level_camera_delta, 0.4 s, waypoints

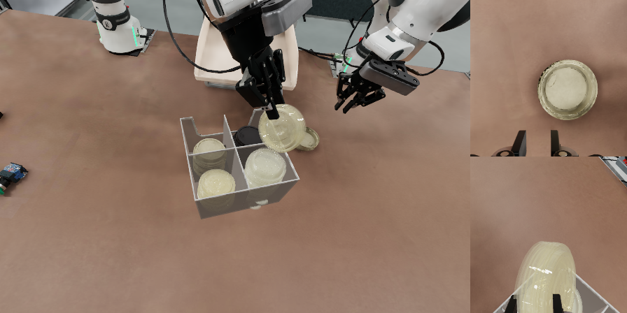R 105 288 326, 50 81 -30, -50 -1 -87, 31. L 350 416 498, -19 98 0, -95 -19 24, 24. Camera 567, 7 81 58, 100 -9 0

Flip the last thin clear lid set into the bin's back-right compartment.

R393537478465436569469 L482568537499511477499
